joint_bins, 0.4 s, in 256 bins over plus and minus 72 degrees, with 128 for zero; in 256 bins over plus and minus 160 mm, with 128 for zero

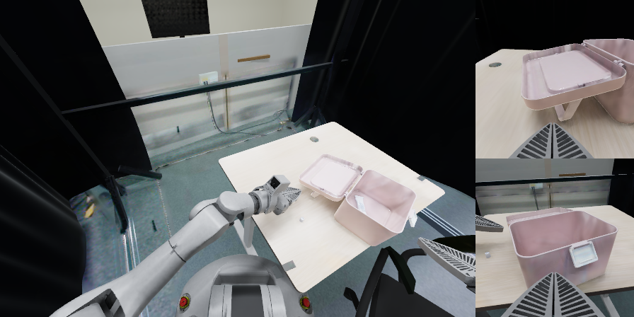R joints -114 -15 55 -107 35 2 62, 236 -491 118, 85 31 -43, 33 -94 -4, 0. L joints 50 20 42 -114 -7 35 -16, 445 -205 62, 46 -78 -43, -86 -51 -1, 0. Base. Camera 53 25 627, 71 0 -70, 0 -100 0

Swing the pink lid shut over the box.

136 122 117 147 128 147 130 0 125 120 130 141 129 122 131 0 128 128 128
